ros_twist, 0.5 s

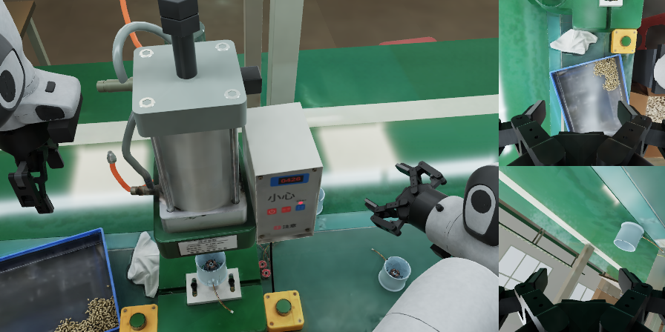R 374 -349 163, 86 30 -42, -49 73 -48, 85. L 325 236 305, -1 0 -100, -100 0 1, 85. Camera -147 -20 844, 66 -8 -75, -12 -99 0

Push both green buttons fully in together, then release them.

right_twist: {linear: {x: -0.147, y: 0.200, z: -0.078}, angular: {x: 0.34, y: 0.40, z: 0.38}}
right_gripper: {position: 0.085}
left_twist: {linear: {x: 0.000, y: 0.000, z: 0.000}, angular: {x: 0.00, y: 0.00, z: 0.00}}
left_gripper: {position: 0.085}
